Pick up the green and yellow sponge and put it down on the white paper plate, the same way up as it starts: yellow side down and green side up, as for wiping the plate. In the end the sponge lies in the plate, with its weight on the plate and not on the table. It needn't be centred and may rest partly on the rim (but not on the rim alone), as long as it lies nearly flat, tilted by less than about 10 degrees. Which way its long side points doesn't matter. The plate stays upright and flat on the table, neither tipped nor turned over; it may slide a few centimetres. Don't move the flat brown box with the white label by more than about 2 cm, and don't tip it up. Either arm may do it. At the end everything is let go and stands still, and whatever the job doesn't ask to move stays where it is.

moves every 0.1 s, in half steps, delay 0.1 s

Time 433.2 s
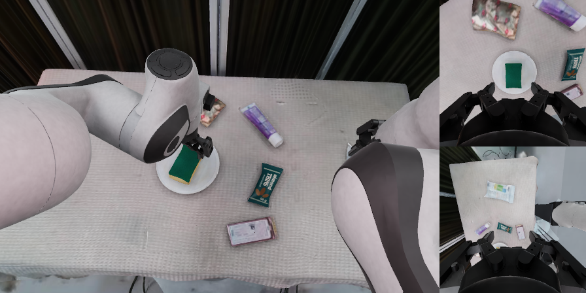C568 R558632288500600505494505400085e552551166 L479684323497600499591502459085e440549241

L499496493
L498496495
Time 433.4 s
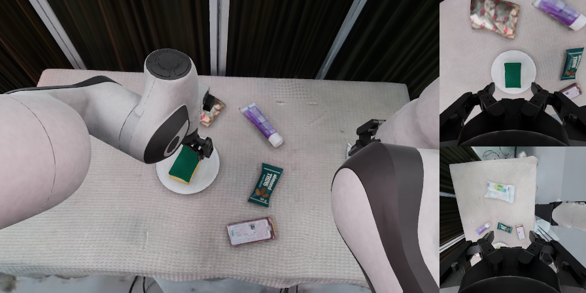C568 R558632288500600505494505400085e552551166 L479684323498600498591501459085e440549241

L499494497
L498492499
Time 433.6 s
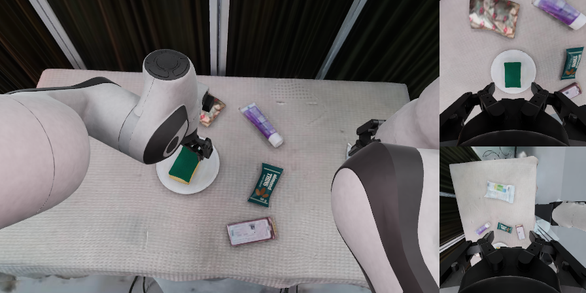C568 R558632288500600505494505400085e552551166 L479684322498600498591501459085e440549241

L500492500
L500492500
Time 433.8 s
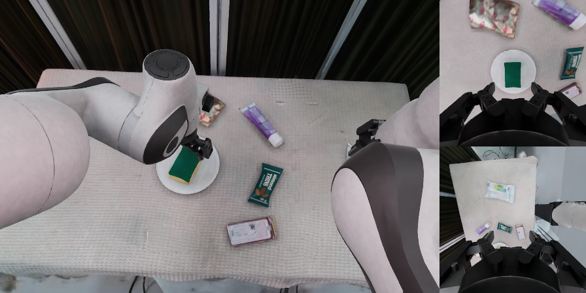C568 R558632288500600505494505400085e552551166 L479684322498600498591501459085e440549241

L501494498
L501494498
